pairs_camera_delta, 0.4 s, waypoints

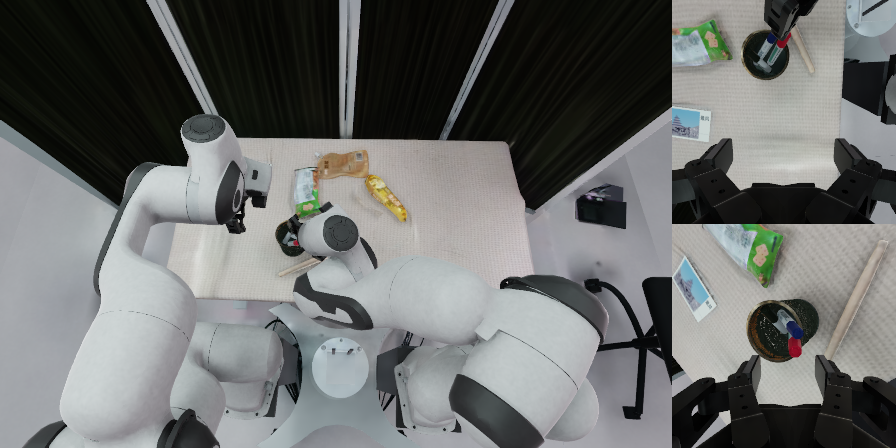R -94 41 1005, -31 7 95, 61 78 14, 47. L -222 -29 901, -3 39 92, -8 92 -39, 85. Camera 1139, 1 -38 -93

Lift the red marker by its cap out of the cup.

R: position x=-11 y=+12 z=+60 rotation rx=+0.0 ry=-0.2 rz=+0.8 grip=+1
